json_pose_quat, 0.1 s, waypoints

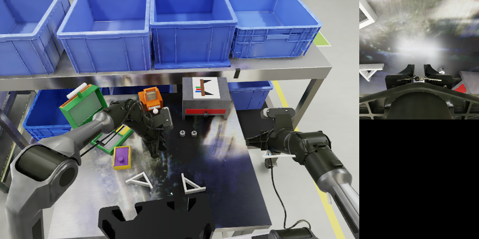R 267 -323 163, 64 -6 -76, 9 100 0, 20. L 362 -14 65, 7 -42 -90, 100 5 5, 18. Camera -116 -6 739, 65 -9 -76, -14 -99 0
{"right": {"position": [0.267, -0.323, 0.163], "rotation": [0.344, 0.041, 0.938, -0.015], "gripper": 0.020}, "left": {"position": [0.362, -0.014, 0.065], "rotation": [0.175, 0.675, 0.704, -0.133], "gripper": 0.018}}

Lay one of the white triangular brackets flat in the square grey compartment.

{"right": {"position": [0.267, -0.324, 0.162], "rotation": [0.344, 0.041, 0.938, -0.014]}, "left": {"position": [0.288, -0.056, 0.060], "rotation": [0.119, 0.801, 0.567, -0.149]}}
